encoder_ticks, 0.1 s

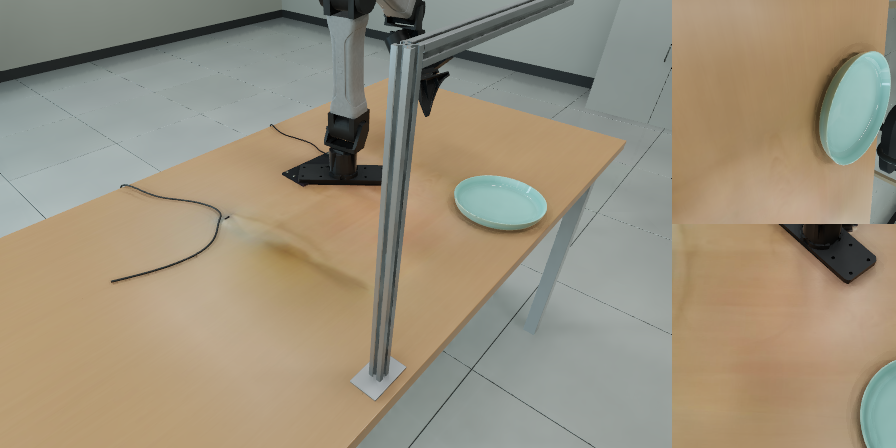R joints 147 87 57 -76 39 23, 161 78 115, 42 -52 -75, 49 -57 67, 67. Camera 11 -913 542, -2 80 -59, 100 3 0
3724,3042,2701,1186,2493,2307,67

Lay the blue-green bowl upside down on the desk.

3703,3037,2705,1194,2484,2295,68
